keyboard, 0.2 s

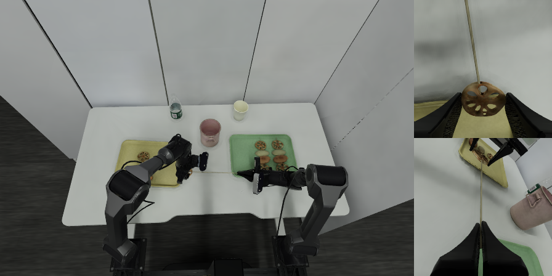R 158 967 393, -87 39 30, 0 -60 80, 1. L -73 972 402, 3 100 -2, -20 -1 -98, 54. Camera 1034, 1 86 50, 100 -2 0

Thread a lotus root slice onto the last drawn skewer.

R> x1 L> d14 r1 s2 i5 q1 x2
